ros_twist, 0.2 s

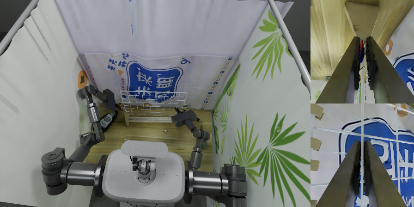R 591 -183 255, 81 37 -46, -42 91 -2, 2. L 572 264 241, 11 -42 -90, 98 20 3, 6. Camera -159 -36 1514, 53 1 -85, 7 -100 2

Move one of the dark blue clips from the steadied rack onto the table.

right_twist: {linear: {x: 0.000, y: 0.000, z: 0.000}, angular: {x: 0.00, y: 0.00, z: 0.00}}
right_gripper: {position: 0.000}
left_twist: {linear: {x: -0.009, y: 0.027, z: 0.007}, angular: {x: 0.06, y: 0.04, z: 0.00}}
left_gripper: {position: 0.000}
